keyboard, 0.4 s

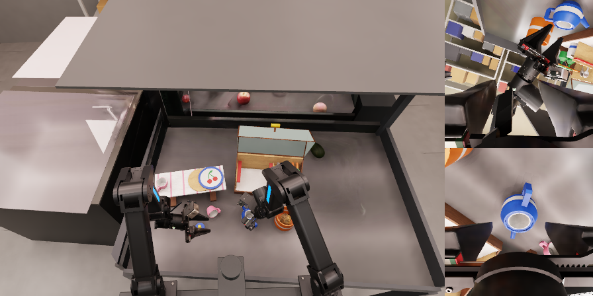R 114 1137 420, -25 94 23, -68 0 -74, 83. L -85 997 330, 93 37 3, -16 31 94, 51. Camera 1219, -2 82 57, 100 2 0

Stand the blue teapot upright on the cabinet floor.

R> a7 f18 w4 L> a11 f25 w12 i3 j3 x14
